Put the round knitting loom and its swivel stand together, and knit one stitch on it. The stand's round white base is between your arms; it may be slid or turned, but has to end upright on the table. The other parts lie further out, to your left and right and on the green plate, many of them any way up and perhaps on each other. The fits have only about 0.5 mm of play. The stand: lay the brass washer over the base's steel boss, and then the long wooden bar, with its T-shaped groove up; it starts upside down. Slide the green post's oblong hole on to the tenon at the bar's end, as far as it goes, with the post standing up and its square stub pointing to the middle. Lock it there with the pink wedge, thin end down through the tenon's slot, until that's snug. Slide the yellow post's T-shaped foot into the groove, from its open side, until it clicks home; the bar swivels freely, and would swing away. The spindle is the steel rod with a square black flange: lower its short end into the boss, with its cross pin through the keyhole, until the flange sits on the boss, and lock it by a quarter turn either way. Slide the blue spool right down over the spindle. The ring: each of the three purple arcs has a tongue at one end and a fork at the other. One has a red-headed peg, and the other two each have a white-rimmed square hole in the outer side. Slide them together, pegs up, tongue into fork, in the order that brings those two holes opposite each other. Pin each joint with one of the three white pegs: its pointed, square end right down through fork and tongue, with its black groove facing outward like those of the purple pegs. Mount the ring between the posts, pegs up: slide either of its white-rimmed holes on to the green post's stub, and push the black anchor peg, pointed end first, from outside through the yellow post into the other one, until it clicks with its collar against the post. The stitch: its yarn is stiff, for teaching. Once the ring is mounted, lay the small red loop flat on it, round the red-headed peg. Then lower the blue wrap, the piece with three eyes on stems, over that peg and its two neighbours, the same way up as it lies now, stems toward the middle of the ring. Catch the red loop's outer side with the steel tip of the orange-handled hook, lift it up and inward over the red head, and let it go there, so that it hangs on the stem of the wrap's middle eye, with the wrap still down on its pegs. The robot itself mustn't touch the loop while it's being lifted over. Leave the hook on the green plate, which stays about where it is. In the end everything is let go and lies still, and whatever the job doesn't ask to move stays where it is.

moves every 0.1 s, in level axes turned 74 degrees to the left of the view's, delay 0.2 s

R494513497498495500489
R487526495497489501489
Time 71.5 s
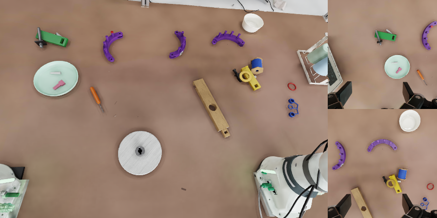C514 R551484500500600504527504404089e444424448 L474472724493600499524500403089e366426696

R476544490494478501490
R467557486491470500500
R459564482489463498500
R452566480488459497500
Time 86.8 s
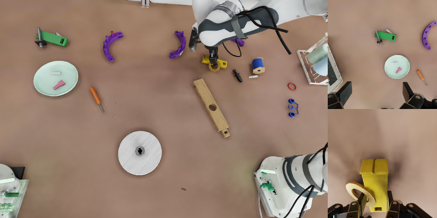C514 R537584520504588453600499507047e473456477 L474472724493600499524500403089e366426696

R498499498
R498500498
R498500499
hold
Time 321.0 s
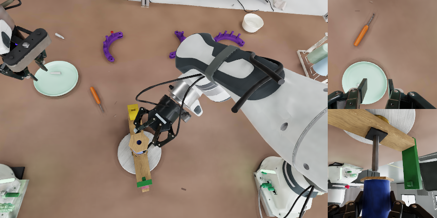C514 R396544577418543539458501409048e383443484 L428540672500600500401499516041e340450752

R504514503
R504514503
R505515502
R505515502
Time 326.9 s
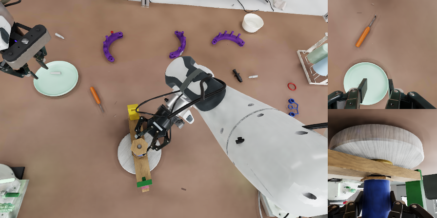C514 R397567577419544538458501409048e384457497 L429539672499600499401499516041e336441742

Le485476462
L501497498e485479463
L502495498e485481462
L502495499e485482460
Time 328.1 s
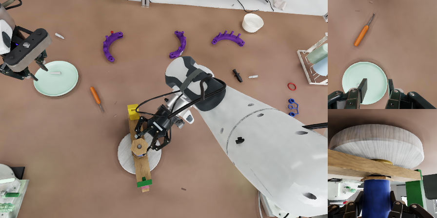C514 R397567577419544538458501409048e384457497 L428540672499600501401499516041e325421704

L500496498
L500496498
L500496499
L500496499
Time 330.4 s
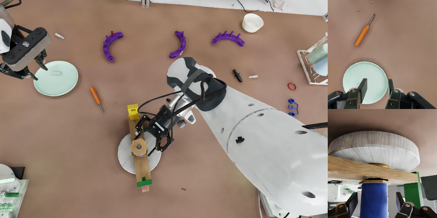C514 R397568576419545538457500410070e384457497 L428539672500600500401500516041e323421700

R497496505
R499497503
R500499502
hold
R514494494
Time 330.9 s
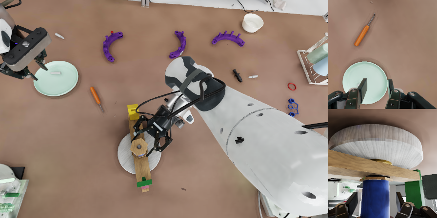C514 R396567577418544538459501409070e384457497 L428539672500600500401500516041e323421700

R526487488
R547481483499500498500
R562477481499500496500
R575479483498498493500e532492508
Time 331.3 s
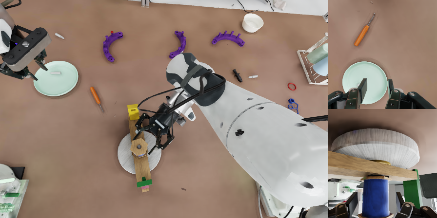C514 R400566575418544536460500408070e386457498 L428539672499600500401499516041e323421700

R582484488497496489500e536496512
R584488494496493486470
R585489499495492484470
R584492500495490482471
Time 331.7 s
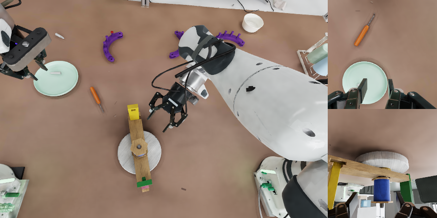C514 R424561569421552533462500408070e395455501 L428539672499600500401499516041e323421700

R585498500494489480487e531518518
R585504500492488478500e530523519
R586508501492487477500
R589511504493487475500
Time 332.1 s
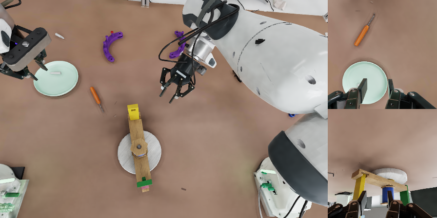C514 R451556568428565525469502405041e407456504 L428539672499600500401500516041e323421700

R590513504493487474500
R591515504493487473500
R591516504493487473500e528532515
R591517505494486473500e529531513
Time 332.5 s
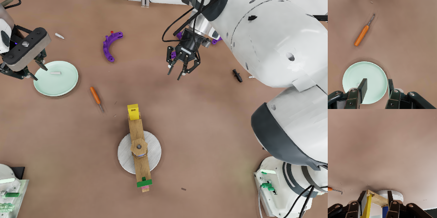C514 R478556567442580514480503402041e418461508 L428539672500600500401500516041e323421700

R590516507495486473500
R589517509496487474500
R588519508496487475500
R587524508497487476500
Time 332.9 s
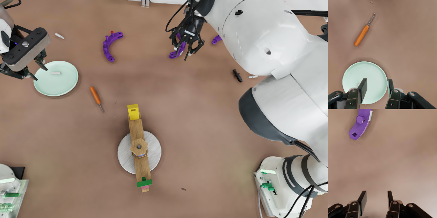C514 R506558566464593505491503400041e428468511 L428539672500600500401500516041e323421700

R587527507497487476500e534536504
R579530507497489479500e534534502
R570530508498490482500
R544533509499493488500
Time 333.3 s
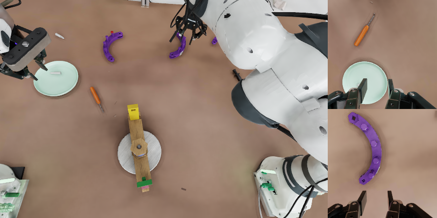C514 R533563566487599502503502400041e438476512 L428539672500600500401500516041e323421700

R524536509499495493500
R507529510498497496500
R500520512499498497500
R498511513500498497500
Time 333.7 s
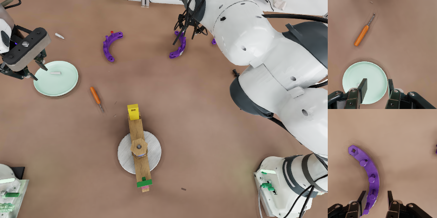C514 R548569565497600501508501400041e446482511 L428539672500600500401500516041e323421700

R498506512
R497505511
R497506510
R497506508
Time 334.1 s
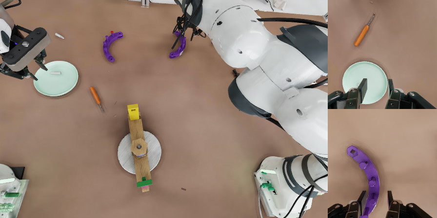C514 R549573566498600499510500400041e446484512 L428539672500600500401500516041e323421700

R497506507
R498505504
R500502501
hold
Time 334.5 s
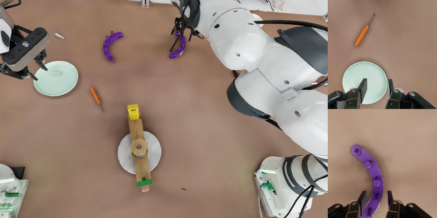C514 R548574568499600500511500401041e445485512 L428539672500600500401500516041e323421700

R501498498
R500498499
hold
R498500499
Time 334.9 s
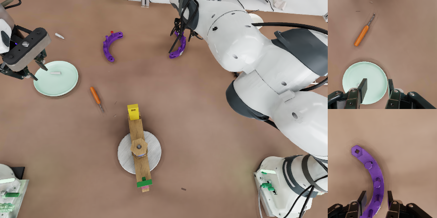C514 R548575569500600500511500401041e445486512 L428539672500600500401500516041e323421700

R498500499
R498500499
R498500499
R498500499
R498510499
R498518498
R498518498
R499521498
R501519500
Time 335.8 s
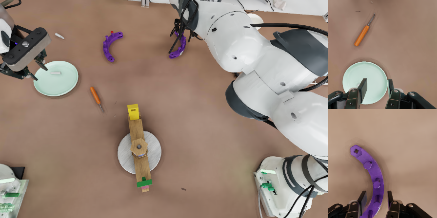C514 R548576568500600500510500401041e445487512 L428539672500600500401500516041e323421700

R502516501
R503514501
R503513501
R503512502
